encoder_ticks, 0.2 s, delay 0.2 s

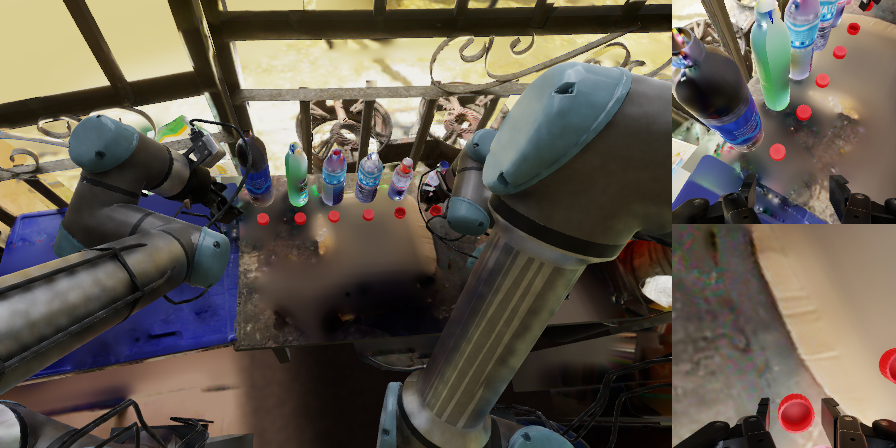R joints 70 -56 121 -161 -87 1, 553 -320 19, 12 1 -99, 36 93 5, 46. L joints 70 -84 134 -161 -103 -145, 482 176 191, 25 -33 -91, -84 -55 -3, 63. Camera 78 8 867, 46 -6 -89, -4 -100 5
2845,1415,3419,212,1055,2064,46,2844,1096,3569,214,877,394,63

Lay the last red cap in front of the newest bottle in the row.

2800,1277,3453,343,1045,2017,45,2844,1096,3569,214,877,394,63
